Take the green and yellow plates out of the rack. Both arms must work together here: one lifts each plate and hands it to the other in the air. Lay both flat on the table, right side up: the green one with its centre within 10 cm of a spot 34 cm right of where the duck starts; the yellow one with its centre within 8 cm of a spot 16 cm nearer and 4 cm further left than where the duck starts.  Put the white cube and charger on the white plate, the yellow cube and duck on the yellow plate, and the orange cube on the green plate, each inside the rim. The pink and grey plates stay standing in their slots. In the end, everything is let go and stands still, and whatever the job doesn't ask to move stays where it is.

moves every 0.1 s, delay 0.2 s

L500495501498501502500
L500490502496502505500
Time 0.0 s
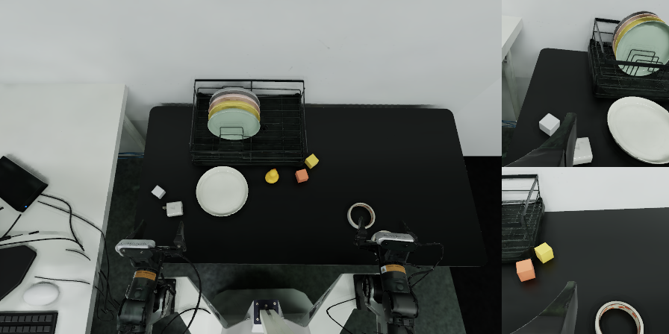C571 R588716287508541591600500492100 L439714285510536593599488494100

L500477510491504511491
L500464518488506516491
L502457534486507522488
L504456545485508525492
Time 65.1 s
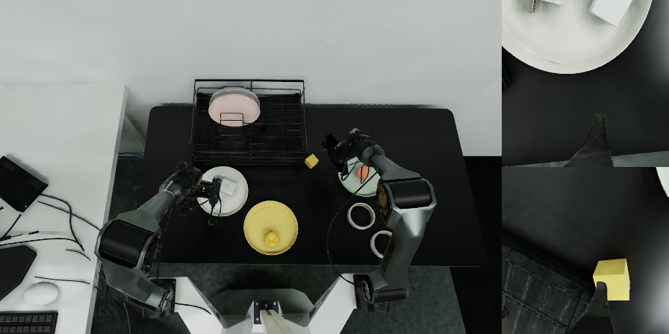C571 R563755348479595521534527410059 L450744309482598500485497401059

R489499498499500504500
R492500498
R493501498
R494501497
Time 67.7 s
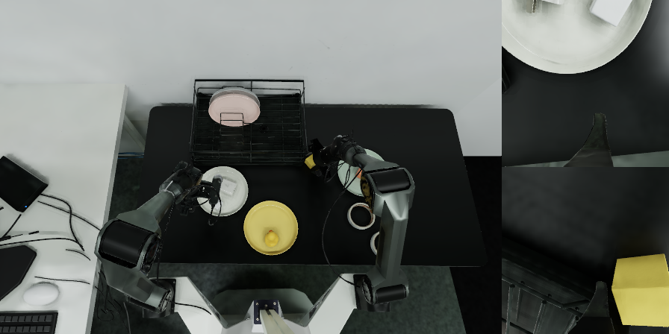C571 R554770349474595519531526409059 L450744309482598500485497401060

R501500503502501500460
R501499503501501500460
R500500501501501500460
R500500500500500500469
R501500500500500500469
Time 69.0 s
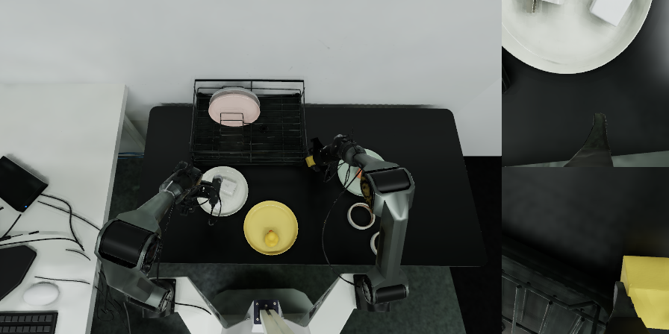C571 R554770350474594521531528409032 L450744309482598500485497401060

R488464464499484499490
R480478442498473499490
R473491429498466499490
R463498423498461499490
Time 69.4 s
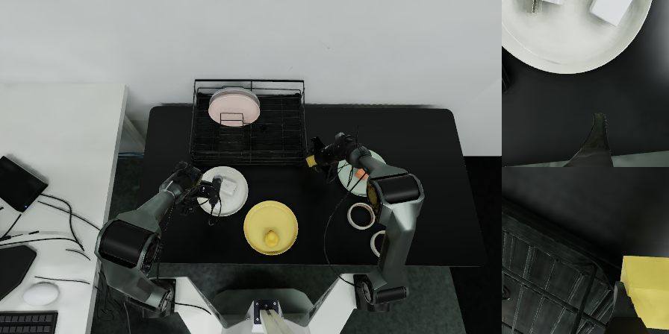C571 R552759342473594519541529414032 L450744309482598500485497401060

R459499425499461500490
R455497432500462500490
R452496436501463500490
R451498443501465500490
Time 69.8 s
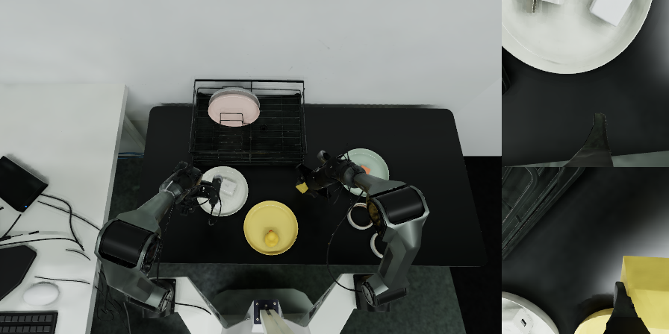C571 R539759316468595502575527439032 L450744309482598500485497401060

R452500448501468501490
R461507461500475501490
R470512471500481500490
R483519483500489500490
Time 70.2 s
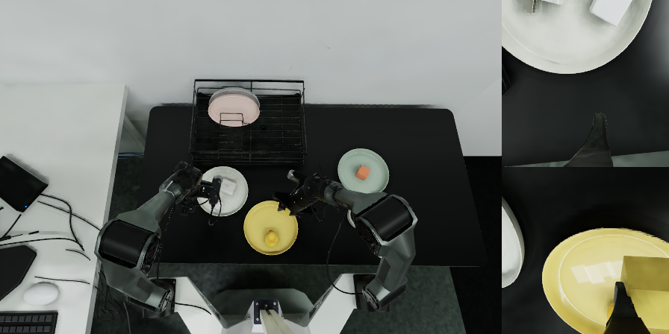C571 R523759299469595491592528472032 L450744309482598500485497401060

R491522494500495500490
R496519501
R498517502
R498512502
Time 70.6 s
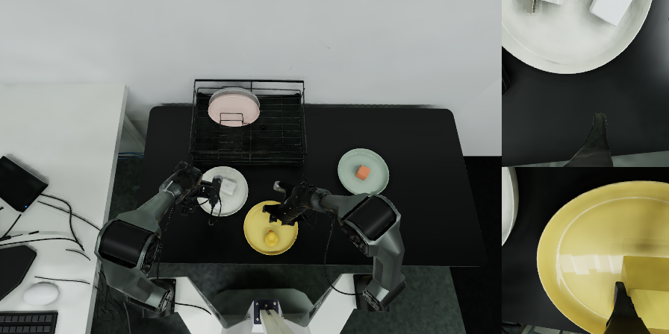C571 R520765294470595487594527480032 L450744309482598500485497401060

R498508502
R498504502501500500531
R498502502500500500531
R499502501500500500524
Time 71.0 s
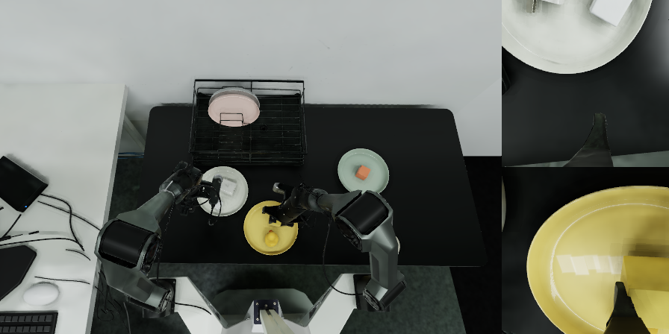C571 R520768294470595488594527481037 L450744309482598500485497401060

R499501501500500500505
hold
hold
hold
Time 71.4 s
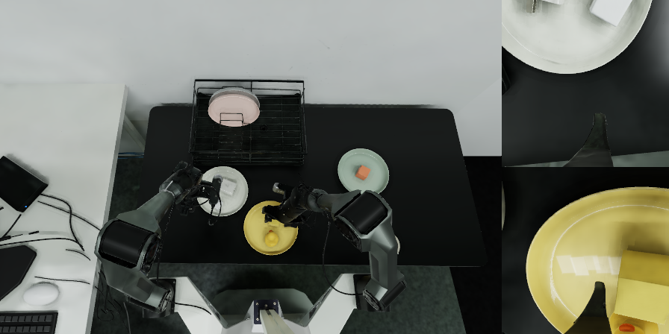C571 R520768294470595488594527481061 L450744309482598500485497401060

hold
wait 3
R500484499
R500468499
R510445497503502503500
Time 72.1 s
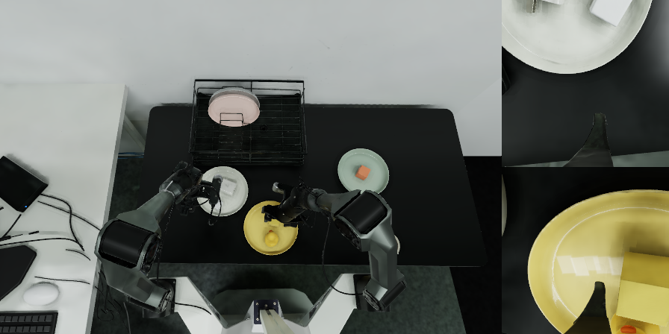C571 R519768295470595488594527481061 L450744309482598500485497401060

R520431493506504505500
R524441490507504505500
R525456490506504504500
R518477493503503502500
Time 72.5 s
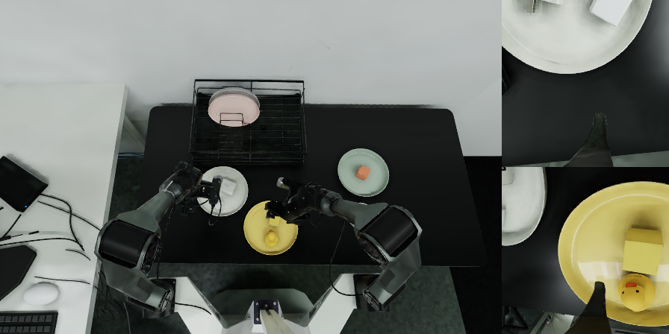C571 R522748294464593496592534479061 L450744309482598500485497401060

R511490495
R506498496
R505500496
R505499497
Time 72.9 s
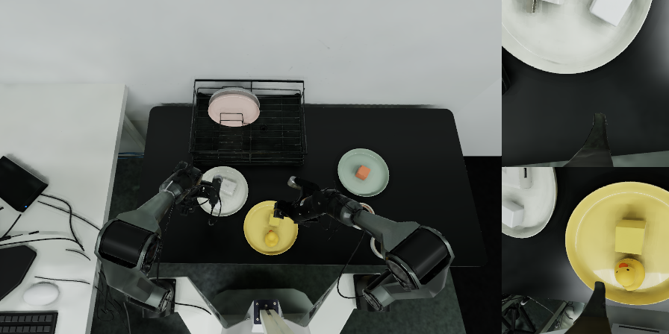C571 R525743294462592500590537478061 L450744309482598500485497401060

R505499497
R504499497
R502500498
hold
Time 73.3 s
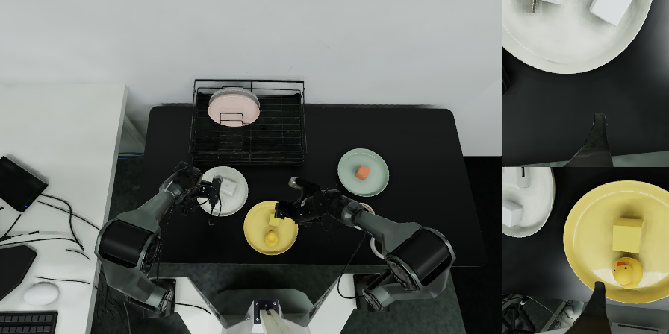C571 R526742293462593500590537478061 L450744309482598500485497401060

hold
hold
hold
hold
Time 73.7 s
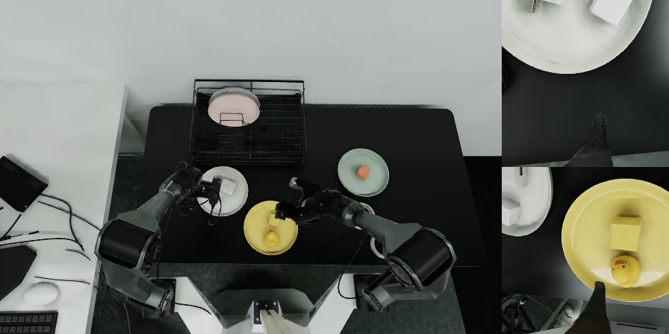C571 R526742293462593500590537478061 L450744309482598500485497401060

hold
hold
hold
hold
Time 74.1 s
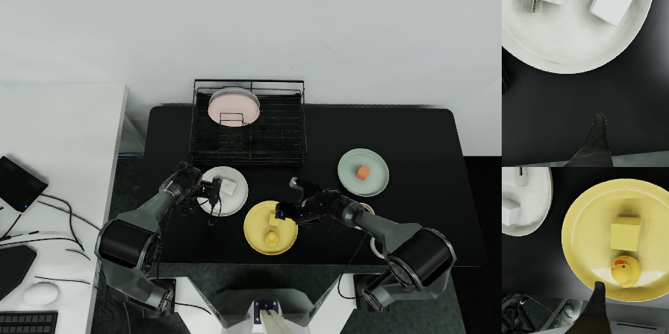C571 R526742293462593500590537478061 L450744309482598500485497401060

hold
hold
hold
hold
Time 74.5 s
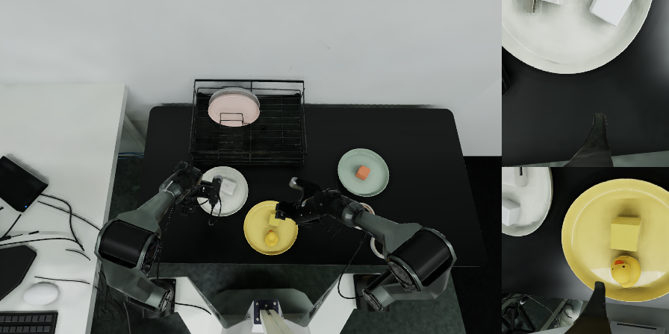C571 R526742293462593500590537478061 L450744309482598500485497401060

done
